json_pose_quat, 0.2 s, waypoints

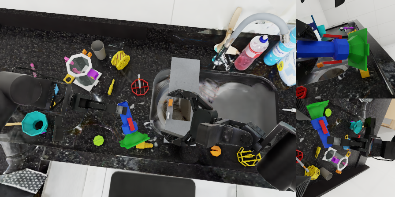R 328 30 247, 27 84 -47, 91 -6 41, 103. L 341 160 160, 4 -91 -42, 27 42 -87, 34. Camera 160 48 884, 31 4 -95, 12 -99 0
{"right": {"position": [0.328, 0.030, 0.247], "rotation": [0.194, -0.551, -0.657, -0.476], "gripper": 0.103}, "left": {"position": [0.341, 0.160, 0.160], "rotation": [0.088, 0.106, 0.837, -0.530], "gripper": 0.034}}

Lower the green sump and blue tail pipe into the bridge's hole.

{"right": {"rotation": [0.193, -0.552, -0.658, -0.475]}, "left": {"position": [0.349, 0.158, 0.168], "rotation": [0.058, 0.034, 0.838, -0.542], "gripper": 0.019}}
